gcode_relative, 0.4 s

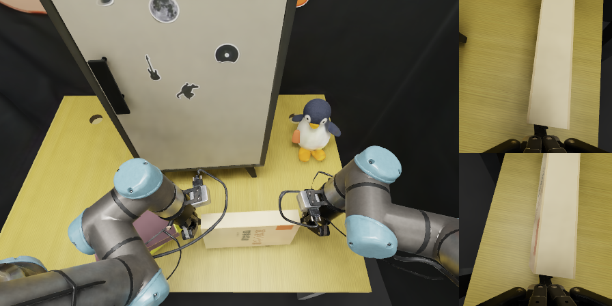R 320 -198 168, -4 25 -97, 99 17 0, 0. L 315 96 169, 4 -25 -97, -98 -18 0, 0. Camera 79 -6 902, 53 2 -85, 1 -100 -1

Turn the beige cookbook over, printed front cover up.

T1 G91 G1 X6.3 Y-10.7 Z0.0 A0.2 B-0.1 C3.6 S0.0
T2 G91 G1 X-10.7 Y-12.7 Z0.2 A-0.1 B0.0 C3.4 S0.1
